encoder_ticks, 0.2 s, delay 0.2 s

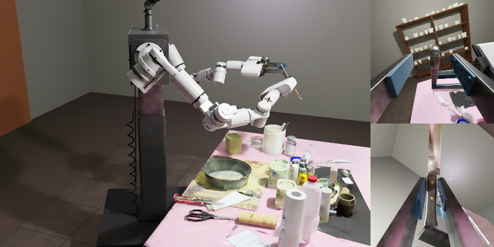R joints -45 74 46 -61 148 31 41, 662 -76 406, 55 82 16, -65 55 -52, 16. L joints -120 -110 149 -79 51 38 -44, 635 -62 457, 86 -51 5, -47 -84 -28, 54. Torso joints 154. Base. Camera 37 -2029 905, 6 94 -34, 100 -7 0
1531,2893,2573,1357,3735,2399,2510,16,685,801,3741,1147,2625,2484,1542,54,154,0,0,2048

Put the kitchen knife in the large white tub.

1531,2893,2573,1357,3735,2400,2511,0,685,801,3745,1147,2618,2487,1547,0,154,0,0,2048
